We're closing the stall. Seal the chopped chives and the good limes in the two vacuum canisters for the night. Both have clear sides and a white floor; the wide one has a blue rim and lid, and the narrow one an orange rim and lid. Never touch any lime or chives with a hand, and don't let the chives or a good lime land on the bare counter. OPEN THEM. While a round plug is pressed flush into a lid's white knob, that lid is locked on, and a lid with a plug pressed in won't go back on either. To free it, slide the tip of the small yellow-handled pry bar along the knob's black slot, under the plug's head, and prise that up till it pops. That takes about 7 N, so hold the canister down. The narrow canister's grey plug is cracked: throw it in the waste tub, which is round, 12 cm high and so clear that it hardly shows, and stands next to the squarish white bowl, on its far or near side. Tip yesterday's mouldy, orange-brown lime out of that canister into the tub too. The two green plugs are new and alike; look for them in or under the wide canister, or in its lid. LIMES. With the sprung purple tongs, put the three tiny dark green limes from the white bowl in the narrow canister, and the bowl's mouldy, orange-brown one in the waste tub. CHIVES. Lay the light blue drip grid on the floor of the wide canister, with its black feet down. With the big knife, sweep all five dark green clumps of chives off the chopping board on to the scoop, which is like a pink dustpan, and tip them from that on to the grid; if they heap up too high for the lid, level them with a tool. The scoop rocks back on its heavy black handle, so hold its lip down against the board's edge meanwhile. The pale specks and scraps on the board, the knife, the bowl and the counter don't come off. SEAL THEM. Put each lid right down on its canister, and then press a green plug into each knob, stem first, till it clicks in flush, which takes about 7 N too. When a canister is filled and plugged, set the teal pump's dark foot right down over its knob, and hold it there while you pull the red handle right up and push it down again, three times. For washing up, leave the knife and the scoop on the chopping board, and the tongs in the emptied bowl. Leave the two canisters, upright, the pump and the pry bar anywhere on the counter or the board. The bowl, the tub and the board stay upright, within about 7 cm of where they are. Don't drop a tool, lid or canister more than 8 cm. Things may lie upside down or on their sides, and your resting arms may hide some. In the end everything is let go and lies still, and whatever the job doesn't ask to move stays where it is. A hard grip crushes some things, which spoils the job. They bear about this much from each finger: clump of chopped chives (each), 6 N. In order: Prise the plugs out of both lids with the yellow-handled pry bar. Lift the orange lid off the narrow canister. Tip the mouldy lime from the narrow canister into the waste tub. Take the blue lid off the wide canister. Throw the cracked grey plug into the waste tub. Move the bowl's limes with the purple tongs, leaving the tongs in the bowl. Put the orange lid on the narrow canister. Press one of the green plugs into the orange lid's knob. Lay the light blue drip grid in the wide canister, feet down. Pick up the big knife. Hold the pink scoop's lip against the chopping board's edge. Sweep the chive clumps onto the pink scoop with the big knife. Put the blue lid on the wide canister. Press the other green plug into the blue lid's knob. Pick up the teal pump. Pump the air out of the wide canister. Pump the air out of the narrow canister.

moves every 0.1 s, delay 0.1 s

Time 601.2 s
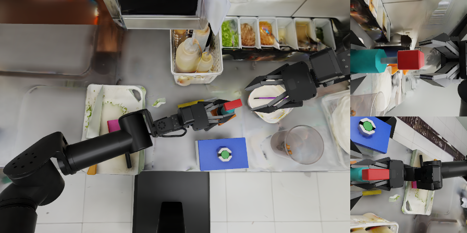C582 R553610274431570484477500597047e626567204 L550635273597500526526499403030e422611225

L504502500499501506490
L502503500499500505490
L502504499499500505490
L501506498499501505490
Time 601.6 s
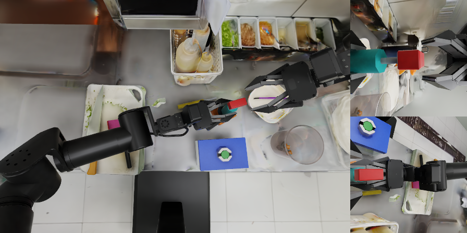C582 R553610274431570484477500597047e626567204 L551635274596508526526500403030e421609228

L501507498499501505490
L501508498498500505490
L501508498498500504490
L500508498
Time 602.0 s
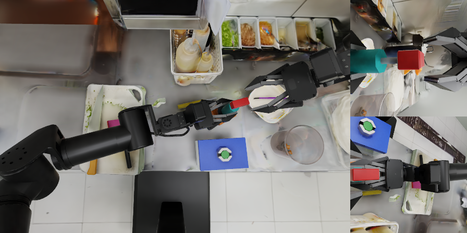C582 R553610274431570484477500597047e626567204 L552636274596513526526500403030e421607229

L499508498
L499508498
L499508498
L499508498
L499508498
L499508498
L499508498
L499508498
L499508498
L499508498
L499508498
L499508498
R494506499 L499508498
R490510498 L499508498
R488511496 L499508498
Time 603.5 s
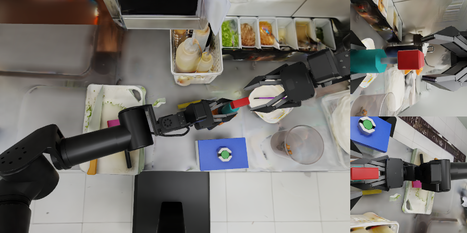C582 R552611274431570484478499597047e626568204 L552636274596514525526500403030e421607229

R493506497 L499508498
R494505498 L499508498
R494505499 L499508498
R493506498 L499508498
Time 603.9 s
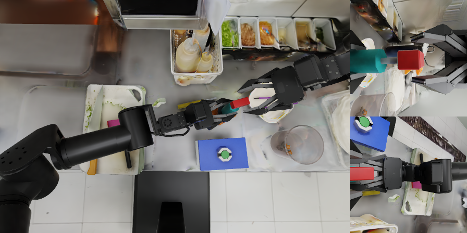C582 R549614273431570484477500597047e626569205 L552636274596514525526500403030e421607229

R494505498 L499508498
R494505498 L499508498
R494506498 L499508498
R495504498 L499508498
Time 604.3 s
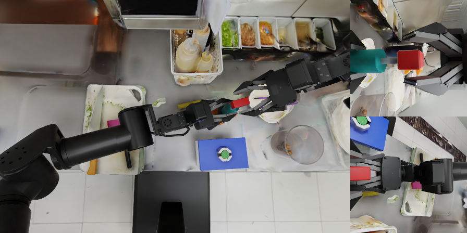C582 R547616273431570484477500597047e625570205 L552636274596514525526500403030e421607229

R497502499499500499461 L499508498
R499500500500501499461 L499507498
R499499500500500500474 L499507498
R499499500500500500489 L499507498
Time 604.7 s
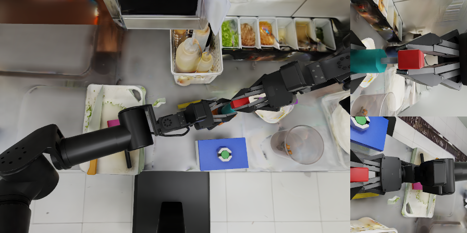C582 R547617272431571484478501597020e625570206 L552636274596514525525500403030e421607229

R499499500500500500489 L500507498
R499498500500500500489 L500507498
R499499500 L499507498
L499507498
L499507498
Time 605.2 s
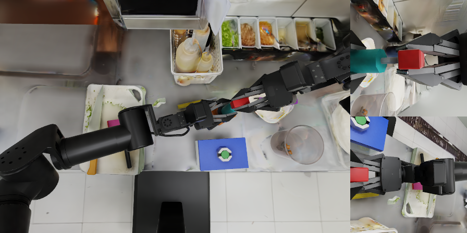C582 R547617272431571484478501597020e625570206 L552636274596514525525500403030e421607229

L500507498
L500507498
L499507498
L499507498
L500507498
L500507498
L499507498
L500507498
L500507498
L500507498
R500488500500500500506 L500507498
R500477500 L500507498
R500471500 L500507498
R500471500 L500507498
R500480500 L500507498
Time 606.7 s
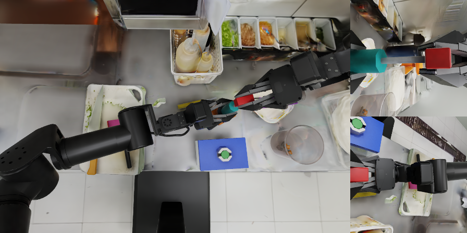C582 R546609272431571484478501598020e625568206 L552636274596514525525500403030e421607229

R500489500 L500507498
R500496500 L500507498
R500497500 L499507498
R500497501 L499507498
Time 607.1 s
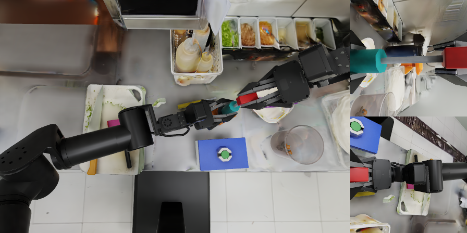C582 R546605272432571484478501598020e625566206 L552636274596514525525500403030e421607229

R500497500 L499507498
R500497500 L499507498
R500497500 L499507498
R500497501 L499507498
R500497501 L499507498
R500498501 L499508498
L499508498
L499508498
L499509498
L499509498
R500510500 L499509498
R500518500 L499509498
R501521500 L499508497
R502524499 L500507497
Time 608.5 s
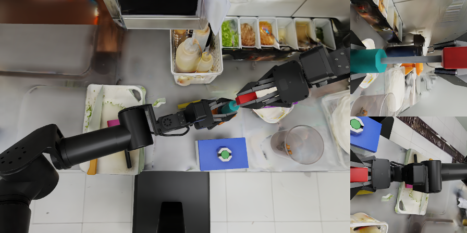C582 R546606272431570484477499597020e625567206 L551636274596514526526500403030e421607229

R502523499 L500507497
R502522499 L500507497
R502520499 L500507497
R502519499 L500507497
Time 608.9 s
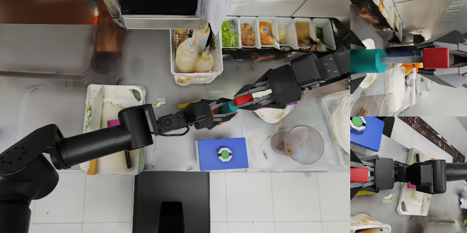C582 R546611272431570484477499597020e625568206 L551636274596514526526500403030e421607229

R502519498 L500507496
R501518498 L500507496
R501518498 L500507497
R502515499 L500507497
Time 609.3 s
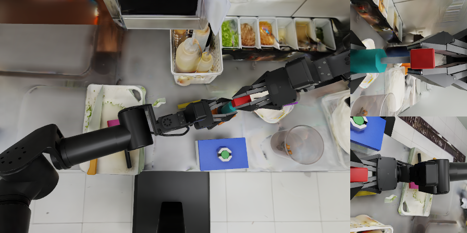C582 R546614272431570484477499597020e625569206 L551636274596514526526500403030e421607229

R502512499 L500507496
R502511498 L500507496
R502511498 L500507497
R502511498 L500507497
R502510499 L500507496
R502510499 L500507496
R502510498 L500507497
R502510498 L500507497
R502510499 L500507496
R502510499 L500507496
R502510498 L500507497
R502510498 L500507497
R502513499 L500507496
R502516499 L500507496
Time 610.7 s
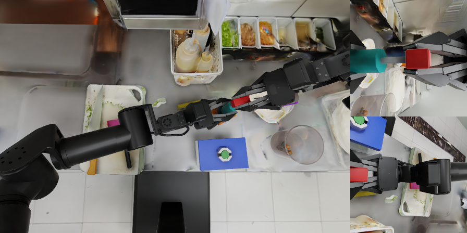C582 R546615273431570484477499597020e625570206 L551636274596514526526500403030e421607229

R502518498 L500507497
R502515498 L500507497
R502513498 L500507496
R502511499 L500507497
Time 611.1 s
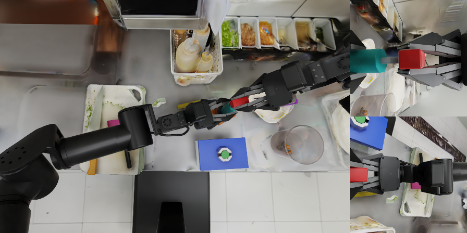C582 R546617272431570484477499597020e625570206 L551636274596514526526500403030e421607229

R502511499 L500507497
R502511498 L500507496
R502511498 L500507496
R502511498 L500507497
R502510498 L500507497
R502510499 L500507496
R502510499 L500507496
R502510498 L500507496
R502510498 L500507497
R502510498 L500507496
R502496498 L500507496
R502483498 L500507497
R501471500 L500507497
R501470500 L500506498
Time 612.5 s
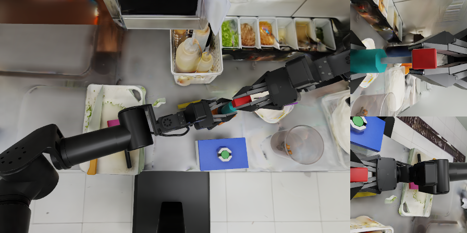C582 R546611272431570484477500597020e625569206 L551636274596514525526500403030e421607229

R502482500 L500506498
R502495500 L500506498
L499507498
L499508498
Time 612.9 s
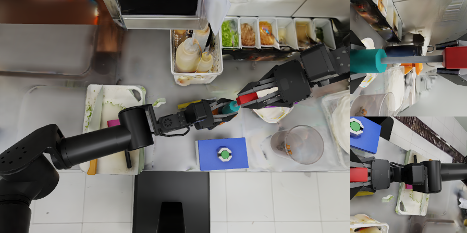C582 R546605272431571483477501597020e625566206 L552636274596514525525500403030e421607229

L499508498
L499508498
L498508498
L498508498
L498508498
L498508498
L498508498
L498508498
L498508498
L498508498
L498508498
R500510500 L498508498
R500518500 L498508498
R501520500 L499507498
R501522499 L500506497
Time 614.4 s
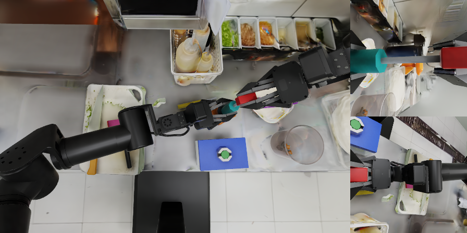C582 R546607272431570484477500597020e625567206 L552636274596514525526500403030e421607229

R501520499 L500506497
R501519499 L500506498
R501517499 L500506498
R501516499 L500506497
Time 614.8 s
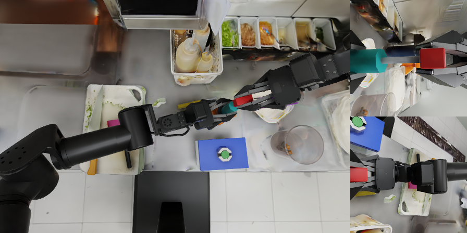C582 R546611272431570484477500597020e625568206 L552636274596514525526500403030e421607229

R500515499 L499506497
R500515499 L499506498
R500515499 L500506497
R500512499 L500506497
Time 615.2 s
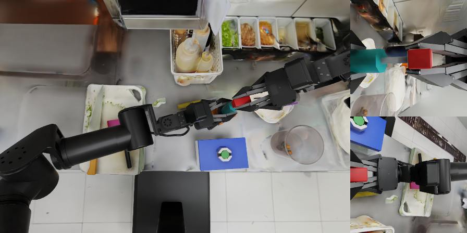C582 R546614272431571484477500597020e625569206 L552636274596514525526500403030e421607229

R500509499 L500506498
R500507499 L500506497
R500507499 L500506497
R500507499 L500506498
R500507499 L500506498
R500507499 L500506497
R500507499 L500506497
R500507499 L500506497
R500507499 L500506497
R500507499 L500506497
R500507499 L500506497
R500507499 L500506497
R500510499 L500506497
R500513499 L500506497
R500512499 L500506497
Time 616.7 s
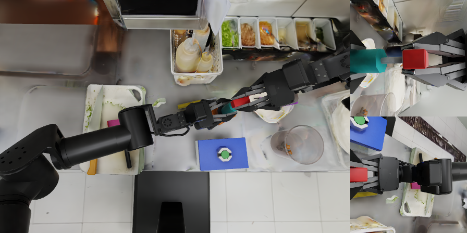C582 R546616272431571484477500597020e625570206 L552636274596514525526500403030e421607229

R500509499 L500506497
R500508499 L500506497
R500507499 L500506497
R500507499 L500506497
R500507499 L500506497
R500507499 L500506497
R500507499 L500506497
R500507499 L500506497
R500507499 L500506497
R500507499 L500506497
R500507499 L500506497
R500507499 L500506497
R500494499 L500506497
R500481499 L500506497
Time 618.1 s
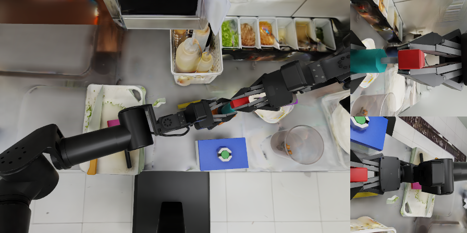C582 R546616272431571484478500597020e625569206 L552636274596514525526500403030e421607229

R500470499 L499506498
R500469499 L499506498
R500480500 L499506498
R500491500 L499506498
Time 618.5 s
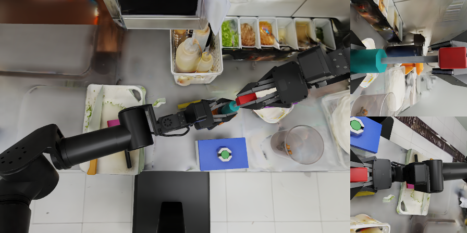C582 R546606272431571484478501598020e625567206 L552636274596514525525500403030e421607229

R500498500 L499506498
R499498500 L499506498
R499498500 L499507498
R499498500 L499507498
R499498500 L499507498
R499498500 L499507498
L499507498
L499507498
L499507498
L498507498
L498507498
L499507498
L499507499
R500510500 L498507499
R500518500 L498507498
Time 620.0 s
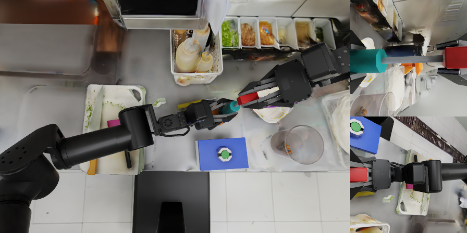C582 R546605272431571484478500597020e625566206 L552636274596514525526500403030e421607229

R501521499 L499506498
R501525499 L500506497
R501525498 L500506497
R502523498 L500506497
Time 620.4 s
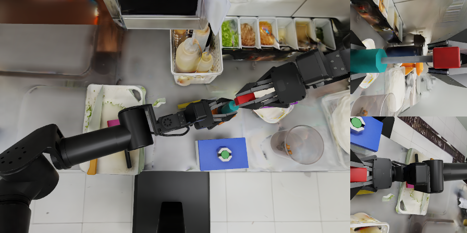C582 R546608273431570484477499597020e625568206 L551636274596514526526500403030e421607229

R502520498 L500506497
R501520498 L500506497
R501520498 L500506497
R502519498 L500506497
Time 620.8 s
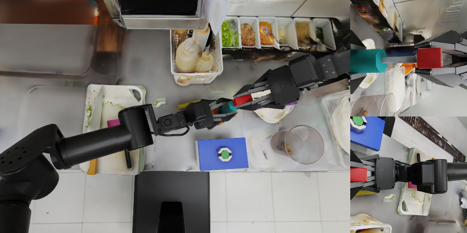C582 R546612273431570484477499597020e625569206 L551636274596514526526500403030e421607229

R502519498 L500506496
R501516498 L500506496
R501514498 L500506497
R501512498 L500506496
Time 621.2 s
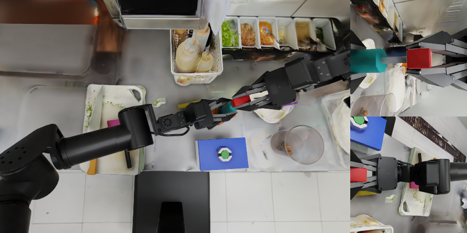C582 R546614273431570484477499597020e625569206 L551636274596514526526500403030e421607229

R501512498 L500506496
R501512498 L500506496
R501512498 L500506496
R502512498 L500506496
R502512498 L500506496
R501512498 L500506496
R501512498 L500506496
R502512498 L500506496
R502512498 L500506496
R501512498 L500506496
R501515498 L500506496
R502518498 L500506496
R502519498 L500506496
R501517498 L500506496
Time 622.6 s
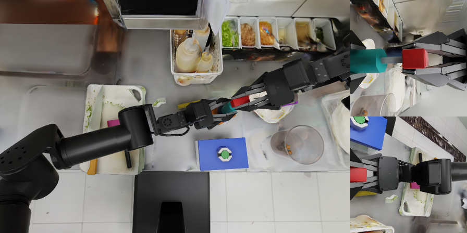C582 R546615273431570484477499597020e625570206 L551636274596514526526500403030e421607229

R501514498 L500506496
R502513498 L500506496
R502513498 L500506496
R501512498 L500506496
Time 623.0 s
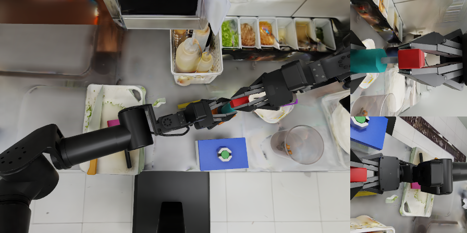C582 R546616273431570484477499597020e625570206 L551636274596514526526500403030e421607229

R502512498 L500506496
R502513498 L500506496
R501513498 L500506496
R502512498 L500506496
R502512498 L500506496
R501513498 L500506496
R501513498 L500506496
R502512498 L500506496
R502512498 L500506496
R502513498498501499522 L500506496
R502513498498501499522 L500506496
R502512496498501498515 L500506497
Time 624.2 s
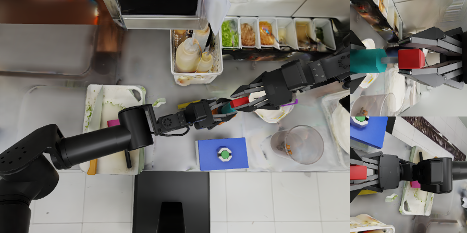C582 R546617273430570485477498597032e625570206 L552636274596514525526500403030e421607229

R501508495 L500505498
R501504496 L500505498
R501503498 L499505498
R501502499 L499505498
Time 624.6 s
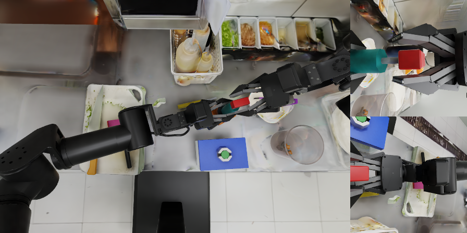C582 R546619272431571485478500598041e625570206 L552636274596514525526500403030e421607229

R506494501 L499505498
R512485502 L499505498
R514479506 L499505498
R514478506 L499505498
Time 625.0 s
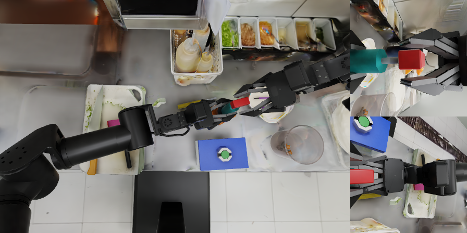C582 R549616272432571483478501597041e625569205 L552636274596514525526500403030e421607229

R513478506 L499505498
R514478506 L499505498
R508486504 L499505498
R502494503 L499505498
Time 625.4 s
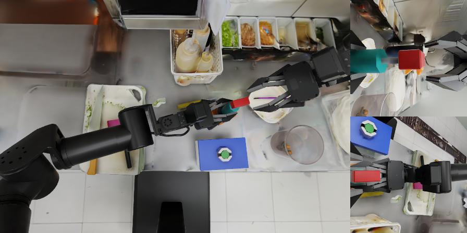C582 R555609274432571484478501598041e626567204 L552636274596514525526500403030e421607229

R499498501 L499505498
R499498501 L499505498
R499498501 L499505498
R499498501 L499505498
R499498500 L499505498
L499505498
L499505498
L499505498
L499505498
L499505498
L499505498
R504496501500500501510 L499503498
R509492502500500501510 L499500498
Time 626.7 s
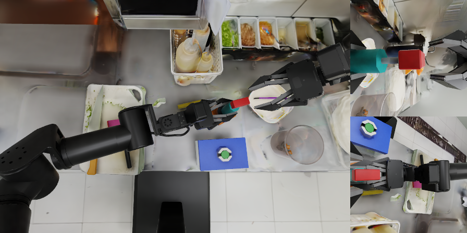C582 R555608274431571484478500598043e626567204 L552636274596514525526500403030e421607229

R512490504500500500507 L499497498
R511489504 L500495499
R507491503 L500494499
R508492503500500500510 L500492500
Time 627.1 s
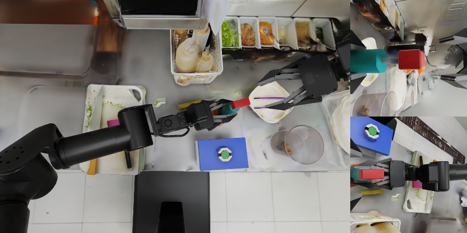C582 R559604275431571484478500597051e627566203 L552636273596516525525500403030e420606230

R510491502500500500510 L500490501
R510489503500500500506 L500488502
R510489503 L500485503
R508492503 L501485503
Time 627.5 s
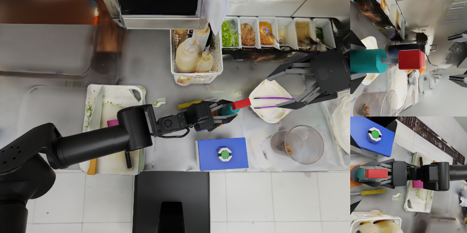C582 R563600276431571483477501597059e627565203 L551635272595517524525499403030e419605230

R507493503501500500510 L496485500
R508492503500500500510 L492485497502498498490
R509491503500501500507 L489486496502497498490
R508491503 L490487493
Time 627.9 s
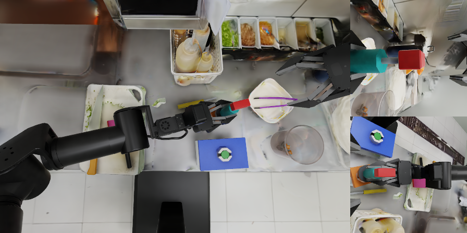C582 R566597277431571484477500597068e627564203 L549632271595516526527500404030e417604230

R509492502 L489489493500498499490
R507494502 L492490496
R503497501 L492492495
L490493494501498499490
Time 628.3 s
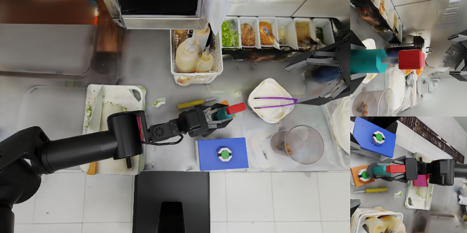C582 R569594277431571484478500598069e627563203 L545630268595516528528500404030e412603228

L488494493501497499490
L488494492500498499490
L488495493500498499490
L488494494501497498490
